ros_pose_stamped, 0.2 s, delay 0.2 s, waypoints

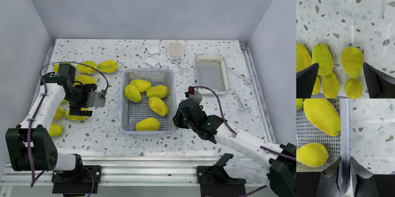R 222 -120 96, 65 26 -71, 2 -94 -33, 14. L 273 280 128, 17 -35 -92, -97 10 -22, 80. Camera -159 7 962, 49 0 -87, 1 -100 0
right_pose: {position: {x: 0.2218, y: -0.1201, z: 0.0961}, orientation: {x: -0.924, y: 0.051, z: -0.346, w: 0.158}}
right_gripper: {position: 0.0144}
left_pose: {position: {x: 0.2732, y: 0.2799, z: 0.1284}, orientation: {x: 0.642, y: -0.739, z: 0.195, w: 0.051}}
left_gripper: {position: 0.0799}

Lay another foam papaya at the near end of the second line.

right_pose: {position: {x: 0.2219, y: -0.1204, z: 0.0960}, orientation: {x: -0.924, y: 0.050, z: -0.343, w: 0.161}}
right_gripper: {position: 0.0000}
left_pose: {position: {x: 0.2775, y: 0.2168, z: 0.1526}, orientation: {x: 0.612, y: -0.765, z: 0.185, w: 0.075}}
left_gripper: {position: 0.0804}
